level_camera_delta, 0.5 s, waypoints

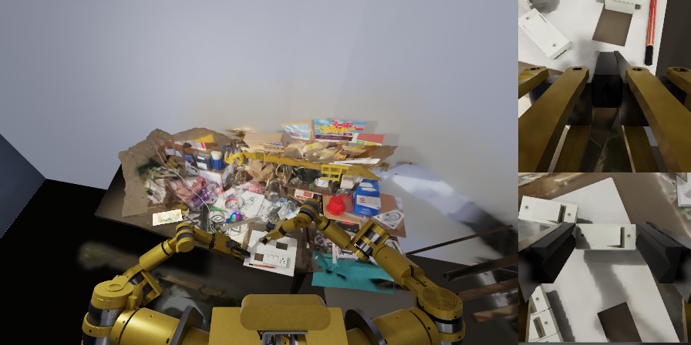R 41 1158 576, -39 88 26, 55 -1 83, 55. L -45 1176 480, 67 74 2, 3 0 -100, 0. Camera 1198, 1 75 66, 100 -1 0

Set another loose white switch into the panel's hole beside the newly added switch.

R499468499500500501494 L500500500
